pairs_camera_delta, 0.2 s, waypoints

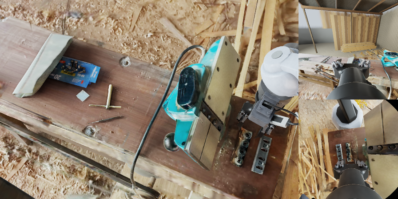R 272 89 967, -3 49 87, -86 -45 22, 46. L -383 68 728, 16 -74 65, 99 15 -7, 90. Camera 941, 0 -44 -90

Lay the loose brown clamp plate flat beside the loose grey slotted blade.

R: position x=+3 y=-6 z=-10 rotation rx=-0.1 ry=+0.0 rz=+0.0 grip=+1
